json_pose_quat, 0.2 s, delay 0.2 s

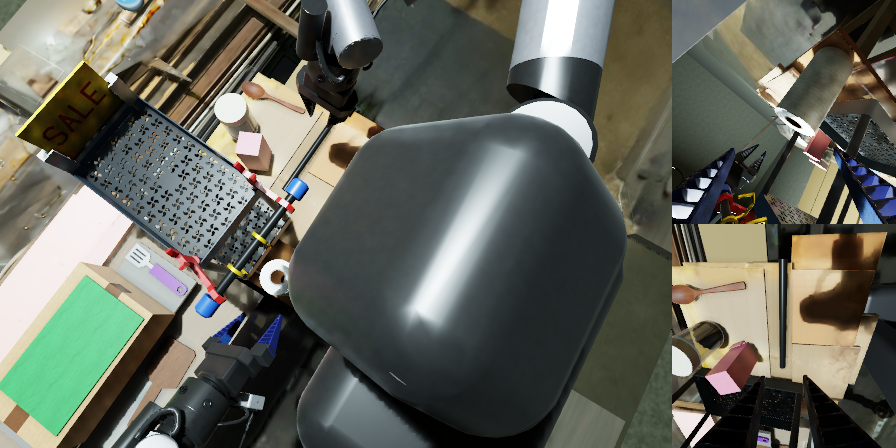R 330 -276 184, 12 7 -99, -99 1 -12, 40. L 218 135 165, -2 -82 -57, 71 39 -59, 99. Camera 113 25 950, 10 -16 -98, -86 -51 0
{"right": {"position": [0.330, -0.276, 0.184], "rotation": [0.071, -0.703, 0.707, -0.017], "gripper": 0.040}, "left": {"position": [0.218, 0.135, 0.165], "rotation": [0.169, 0.345, 0.817, -0.431], "gripper": 0.099}}

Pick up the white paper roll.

{"right": {"position": [0.341, -0.338, 0.081], "rotation": [0.123, -0.695, 0.708, 0.013], "gripper": 0.039}, "left": {"position": [0.230, 0.091, 0.107], "rotation": [0.263, 0.515, 0.761, -0.295], "gripper": 0.100}}
